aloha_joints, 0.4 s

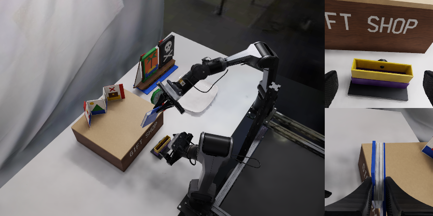R joints 49 106 -88 38 25 -61, 308 156 273, 34 78 -53, 94 -25 24, 13. L joints -65 90 -9 -70 -53 7, 233 176 89, 86 -7 -51, -1 -99 12, 99. Camera -109 693 1158, 36 -49 -79, -81 -59 0
[-1.141, 1.571, -0.159, -1.220, -0.925, 0.126, 0.99, 0.854, 1.843, -1.542, 0.656, 0.430, -1.059, 0.13]

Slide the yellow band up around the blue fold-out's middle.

[-1.202, 1.775, -0.152, -1.164, -1.051, 0.034, 0.99, 0.856, 1.942, -1.711, 0.557, 0.730, -0.925, 0.00]
